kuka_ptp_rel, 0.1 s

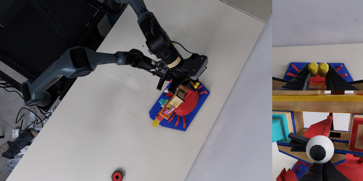R joints 57 145 -101 68 -48 -46, 489 104 121, 97 15 -18, 15 -99 0, 0. L joints -35 120 -126 29 55 -39, 537 58 282, 78 -2 -62, -3 -100 -1, 22. Camera 453 -195 964, -12 18 -98, 84 55 0

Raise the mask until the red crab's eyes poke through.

L: PTP_REL {A1 0.08, A2 0.24, A3 -0.56, A4 -0.26, A5 0.42, A6 0.29}
L: GRIP(25.0)
